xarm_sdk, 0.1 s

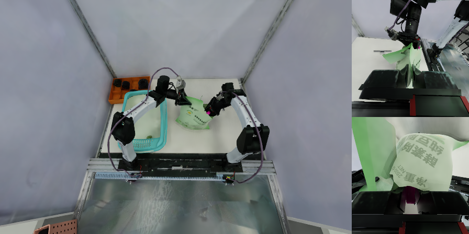R 285 -156 214, 13 64 -76, -47 -63 -62, 20. L 326 -66 278, -15 -98 -14, -98 12 17, 11. Camera -162 -7 970, 49 3 -87, 2 -100 -3
right.set_servo_cartesian([285.1, -155.7, 214.5, -140.7, 12.7, -26.2])
right.set_gripper_position(197)
left.set_servo_cartesian([325.6, -65.7, 278.0, 128.1, -77.2, -46.1])
left.set_gripper_position(103)

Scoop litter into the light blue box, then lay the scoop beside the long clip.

right.set_servo_cartesian([285.1, -148.6, 205.3, -140.9, 3.3, -15.0])
right.set_gripper_position(0)
left.set_servo_cartesian([329.3, -70.5, 276.1, 137.9, -78.9, -55.2])
left.set_gripper_position(4)
